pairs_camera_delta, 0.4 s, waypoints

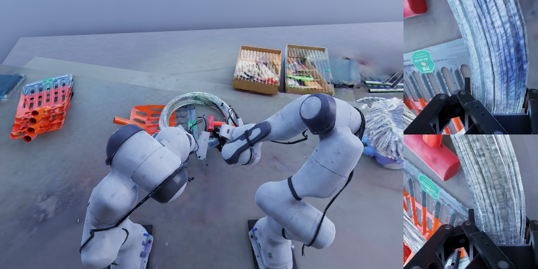R 63 38 1240, -53 13 83, 35 93 7, 53. L -74 57 1220, 0 7 100, -18 98 -7, 55. Camera 1093, -2 -56 -83

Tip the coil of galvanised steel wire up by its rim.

R: position x=+0 y=-12 z=-9 rotation rx=+1.7 ry=-0.9 rz=-0.6 grip=-40 | L: position x=+1 y=-19 z=-18 rotation rx=+1.1 ry=+0.8 rz=-0.1 grip=-40
